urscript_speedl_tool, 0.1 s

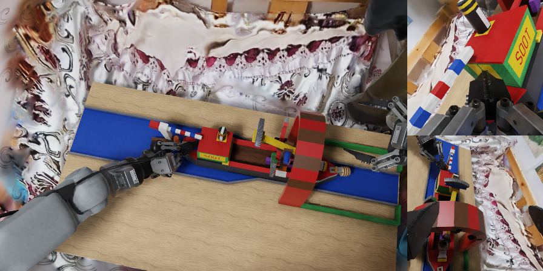R 281 820 379, -72 50 48, 27 -43 86, 91. L -18 1085 456, 77 35 53, 32 51 -80, 0. Camera 1290, 0 92 40, 100 0 0

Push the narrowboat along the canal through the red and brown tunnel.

speedl(in_tool([0.000, 0.000, 0.000, 0.00, 0.00, 0.00]), a=5) # right
rq_move(23) # right
speedl(in_tool([0.009, 0.010, 0.012, 0.00, 0.00, 0.00]), a=5) # left
rq_move(255) # left
